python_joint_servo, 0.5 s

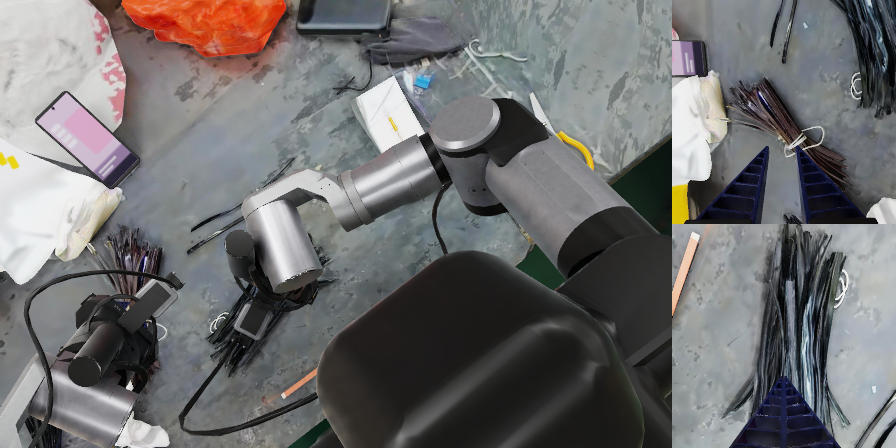R joints -61 -20 76 -82 -60 68 -130, 275 40 38, -10 22 -97, 90 44 0, 1. L joints -43 76 -63 -118 51 47 108, 364 227 130, 33 -24 -91, -94 -15 -30, 29. Camera 145 20 1173, 14 -10 -99, -60 -80 0
right.servo_j([-1.068, -0.345, 1.331, -1.433, -1.047, 1.185, -2.272])
right.gripper.move(0.001)
left.servo_j([-0.742, 1.319, -1.095, -2.052, 0.884, 0.827, 1.887])
left.gripper.move(0.029)

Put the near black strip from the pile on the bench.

right.servo_j([-1.081, -0.365, 1.318, -1.482, -1.054, 1.209, -2.247])
right.gripper.move(0.000)
left.servo_j([-0.724, 1.361, -1.087, -2.079, 0.889, 0.813, 1.871])
left.gripper.move(0.030)
